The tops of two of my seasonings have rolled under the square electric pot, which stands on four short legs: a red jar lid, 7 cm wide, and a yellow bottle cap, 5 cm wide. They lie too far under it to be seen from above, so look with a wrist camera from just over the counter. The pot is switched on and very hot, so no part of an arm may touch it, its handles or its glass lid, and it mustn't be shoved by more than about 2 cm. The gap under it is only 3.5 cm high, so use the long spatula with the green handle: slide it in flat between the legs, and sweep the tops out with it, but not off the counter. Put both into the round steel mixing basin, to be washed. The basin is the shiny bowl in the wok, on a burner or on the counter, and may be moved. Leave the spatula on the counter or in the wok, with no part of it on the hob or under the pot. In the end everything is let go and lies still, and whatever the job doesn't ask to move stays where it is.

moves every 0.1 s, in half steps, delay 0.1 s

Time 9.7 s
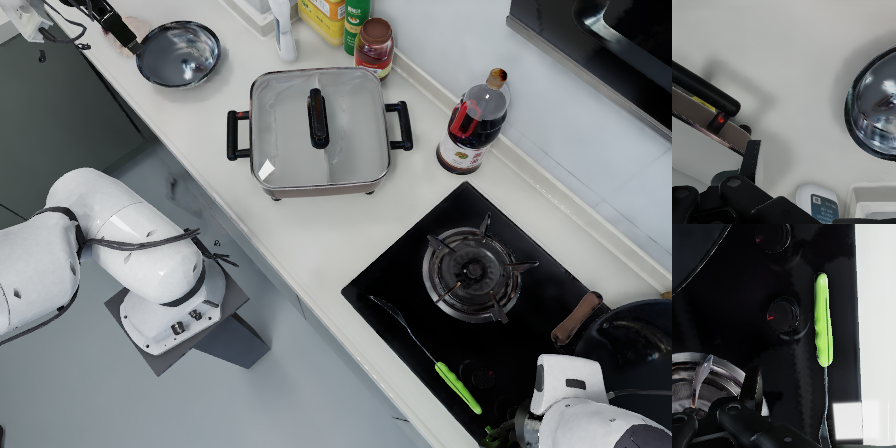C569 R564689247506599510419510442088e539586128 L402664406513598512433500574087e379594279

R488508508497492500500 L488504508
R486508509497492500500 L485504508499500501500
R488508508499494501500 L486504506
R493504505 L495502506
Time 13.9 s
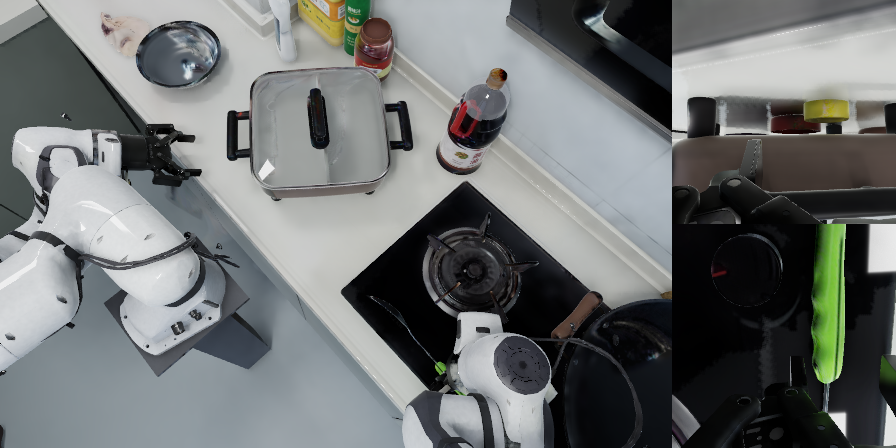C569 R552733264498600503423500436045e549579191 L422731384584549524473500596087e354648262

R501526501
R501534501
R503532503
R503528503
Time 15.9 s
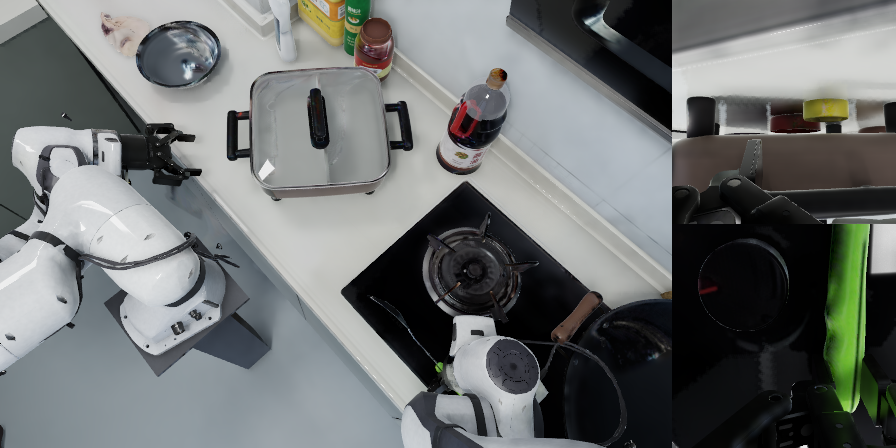C569 R552743264498600503423501436021e551583201 L422730384584549524473500596087e354648262

R486472512
R494488503
R503504497
hold
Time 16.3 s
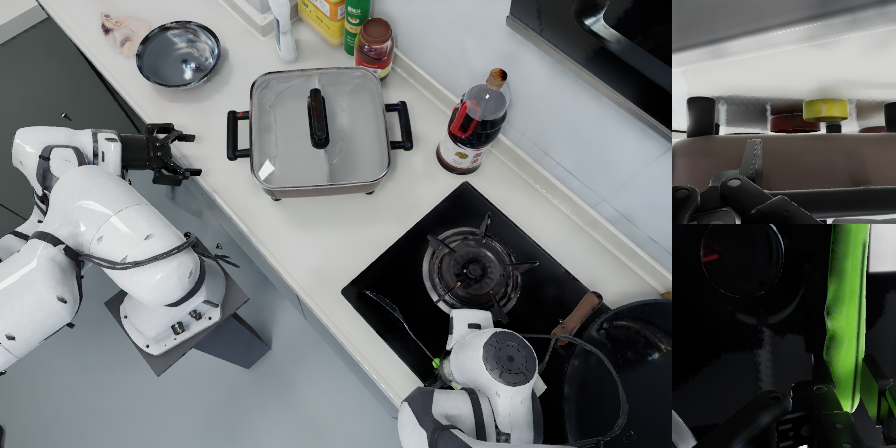C569 R550739266498600502423500436021e550582198 L422730384584549524473500596087e354648262

hold
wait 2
R477500519504504496490
R456498539507508490490
R438500549507508487490
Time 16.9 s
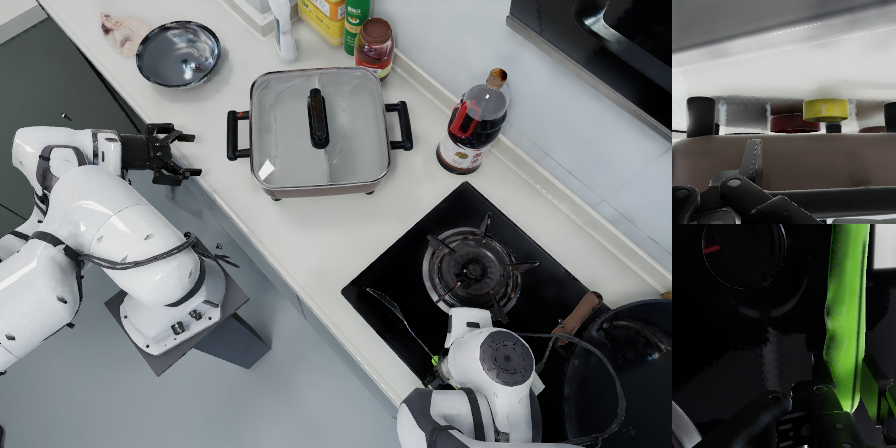C569 R548738268500600504422503438021e549582199 L422730384584549524473500596087e354648262

R445502548507508487490
R455502549507508487490
R453502549506508484490
R450502549505510486490
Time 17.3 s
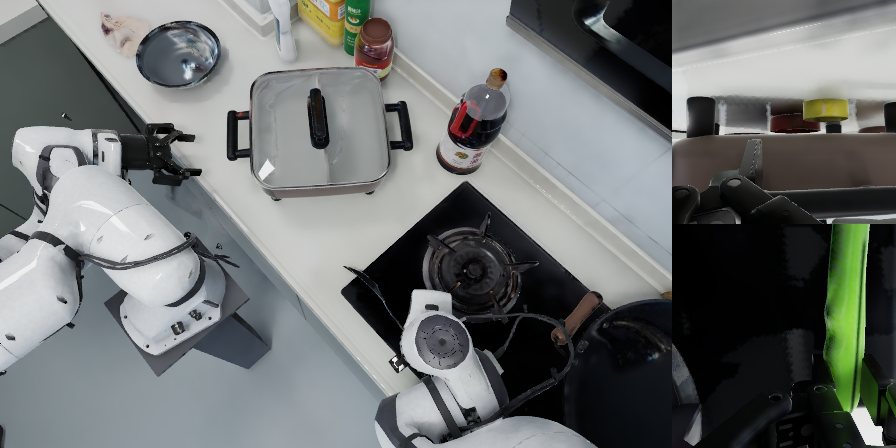C569 R536738278509599509419513442021e543584204 L422730384584549524473500596087e354648262

R451500550504510487490
R453502552504510490490
R454502553504512490490
R453504554504512490490
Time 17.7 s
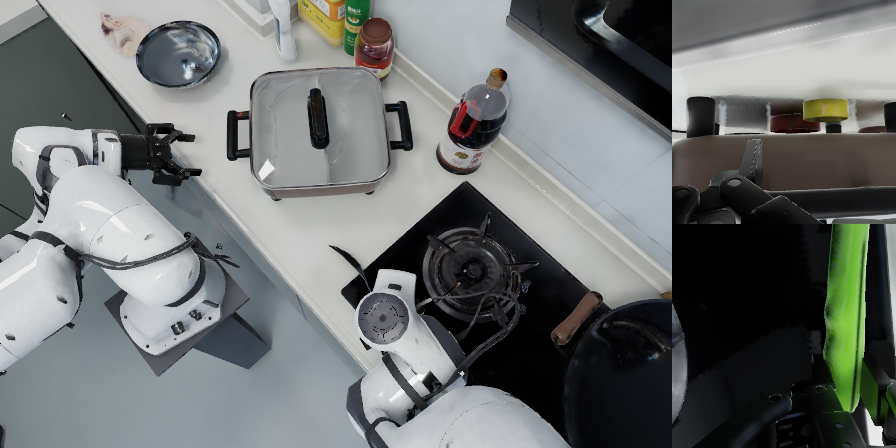C569 R526738288517598511417521449021e536588209 L422730384584549524473500596087e354648262

R454504553501512490490
R456504554501514490490
R454504553501516493490
R453504554501514493490
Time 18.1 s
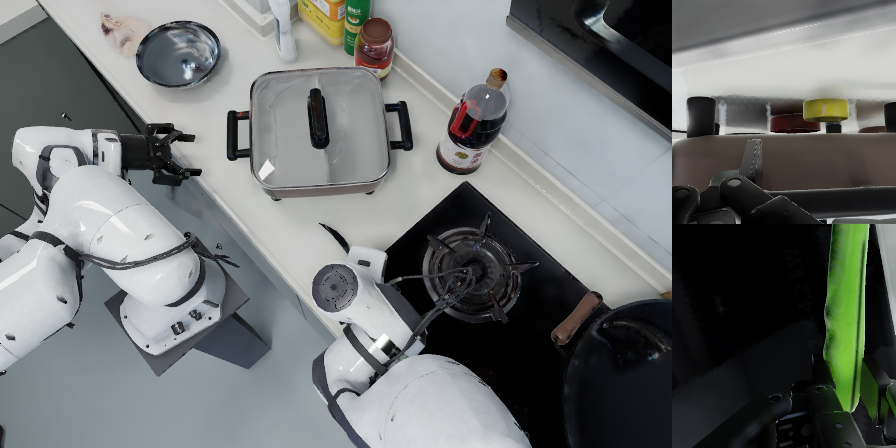C569 R516739299524596511413527457021e529593215 L422730384584549524473500596087e354648262

R454504556501512493490
R456504557501512493490
R456504557500512494490
R460504558500510494490
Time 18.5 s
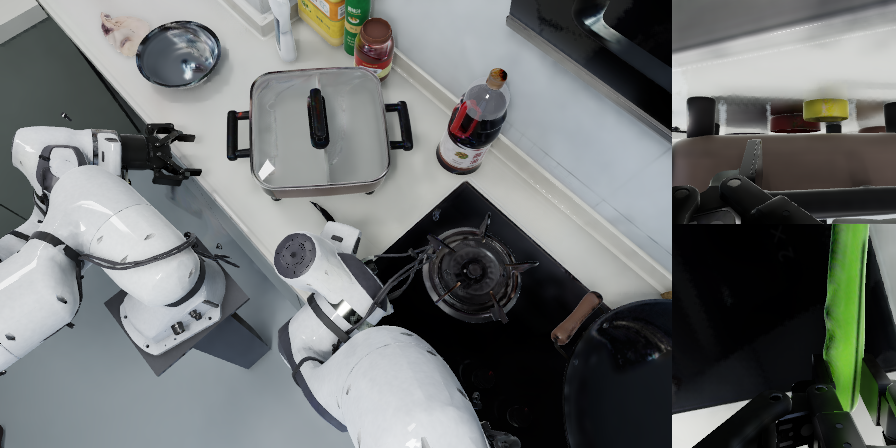C569 R507739310529595510411531466021e523601221 L422730384584549524473500596087e354648262

R462504562500510494490
R466506564500508497490
R466504564499506499490
R470504565499506499490
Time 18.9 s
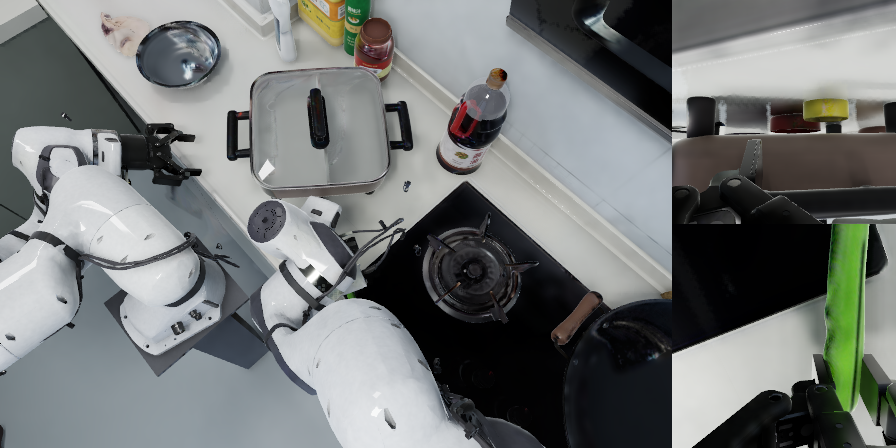C569 R499740323532594508410533471021e518611227 L422730384584549524473500596087e354648262

R470506565
R477510552
R486512539
R496506516499502501519
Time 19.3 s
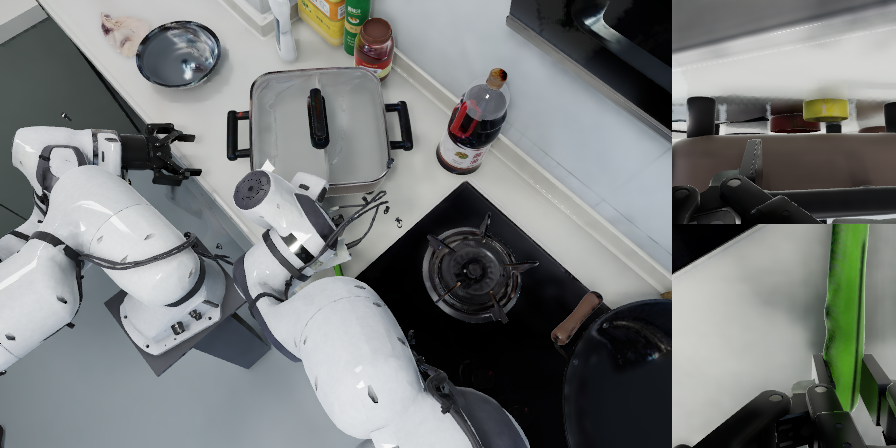C569 R494742334532594507410533473021e516621233 L422730384584549524473500596087e354648262

R499502504499502501519
R500500497500500500519
R500500497500500500512
hold
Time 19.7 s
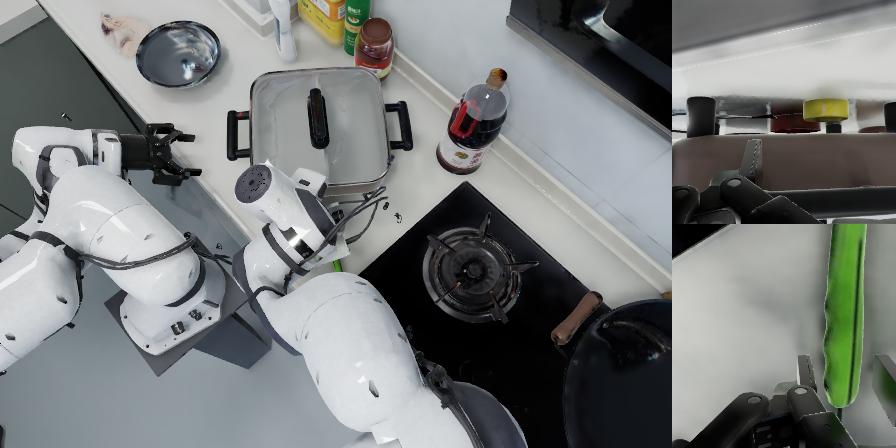C569 R494742336532595507409532473039e516623234 L422730384584549524473500596087e354648262

hold
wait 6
R504494484505500513500
R507486469510498525500
R514484453518496530500
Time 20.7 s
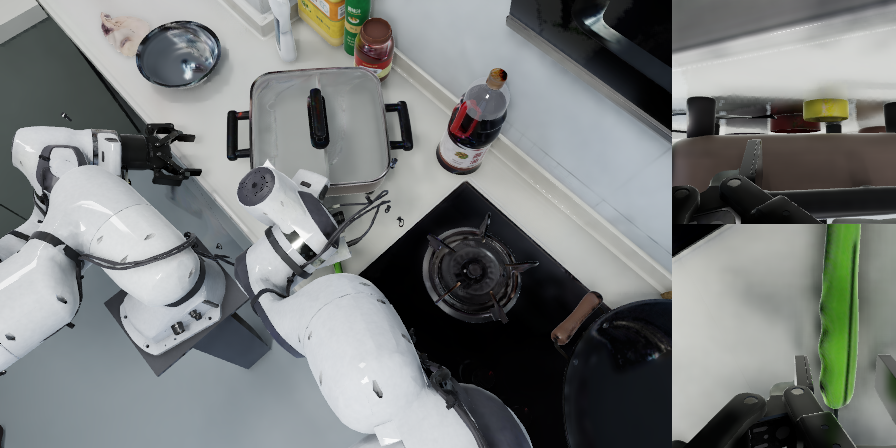C569 R493741334527596509408528474040e517620233 L422730384584549524473500596087e354648262

R514488453522494526500
R507502457529494519500
R510502463532494513500
R509500478520496505500
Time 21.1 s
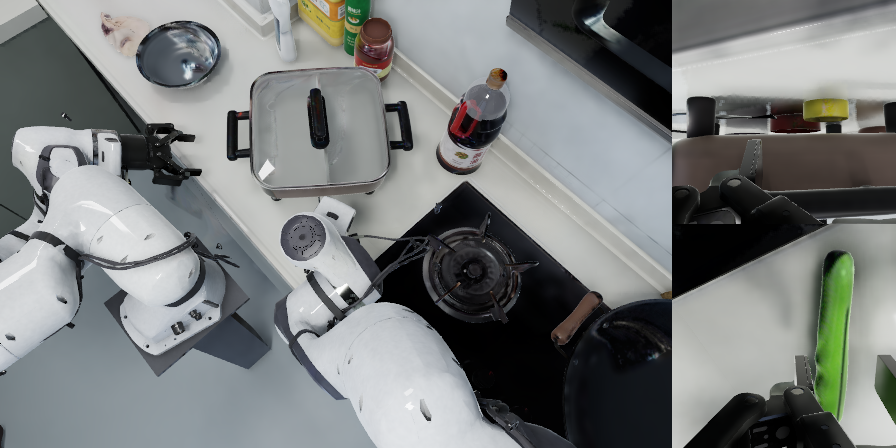C569 R495739326510596527405517474040e523605226 L422730384584549524473500596087e354648262

R505498480517498505500
R504494490519498503500
R508500480521496506500
R508502486511500502500
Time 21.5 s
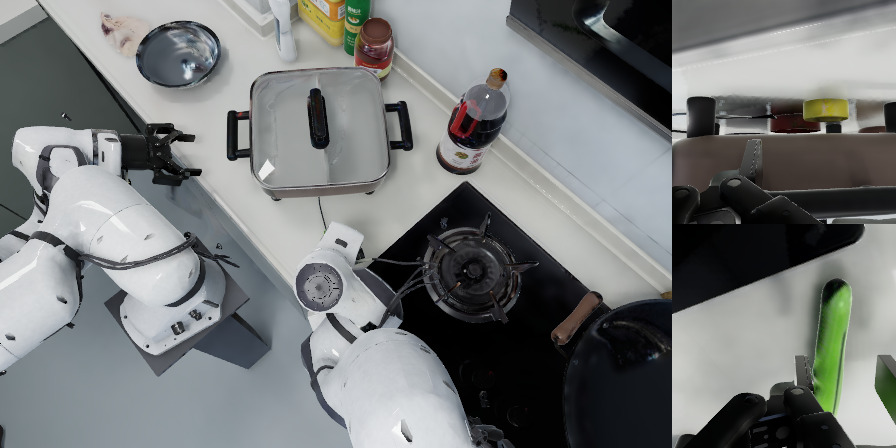C569 R496739322504592540405516473040e520603221 L422730384584549524473500596087e354648262

R504496498510500501500
R504496498513498501500
R505500488516498504500
R507502487514498505500
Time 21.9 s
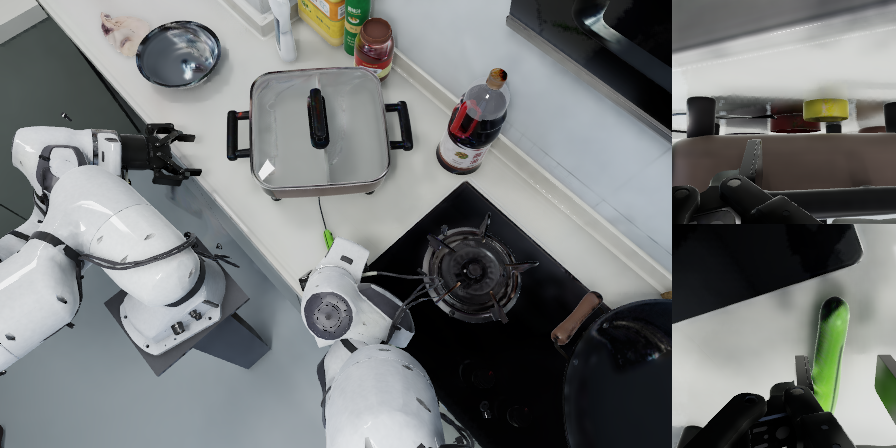C569 R497739319502588547405516474040e513603218 L422730384584549524473500596087e354648262

R504498493514498502500
R506496500510500501500
hold
R502496507
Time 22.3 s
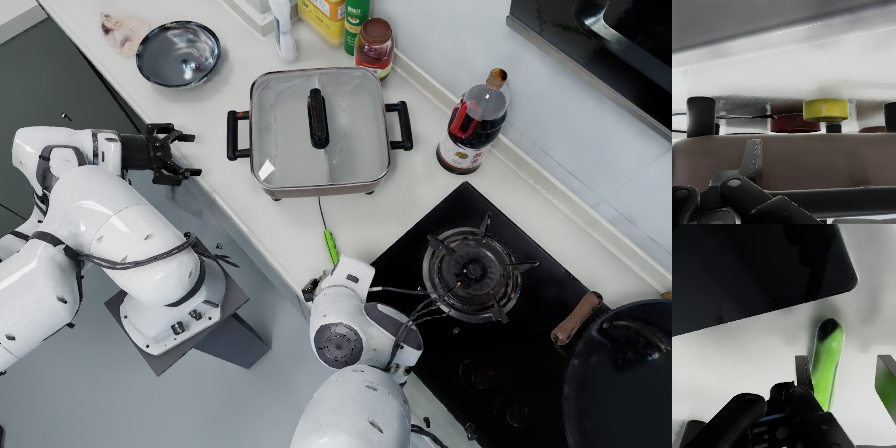C569 R497739317499585553405515474040e504606214 L422730384584549524473500596087e354648262

R506496508
R502498504
R502498504
hold
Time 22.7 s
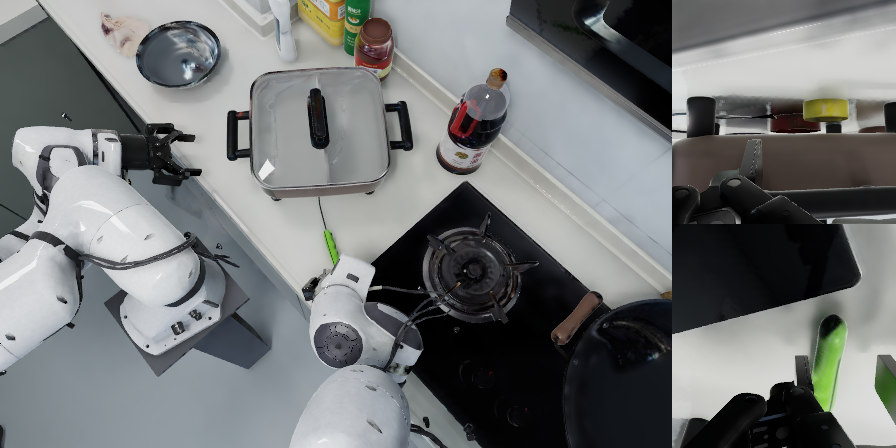C569 R497739317499584554405516474040e504606214 L422730384584549524473500596087e354648262

hold
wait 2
R502508504499498504500
R503516508498498509500
R503520514498498511500
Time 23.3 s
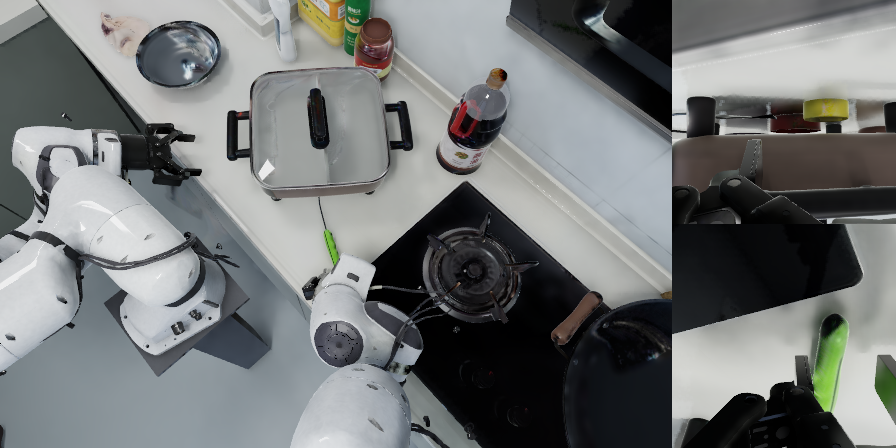C569 R498740318497585553404514474040e506607216 L422730384584549524473500596087e354648262

R505520515499498510500
R496512507500498506460
R496506502500500503460
R497500500500500500463
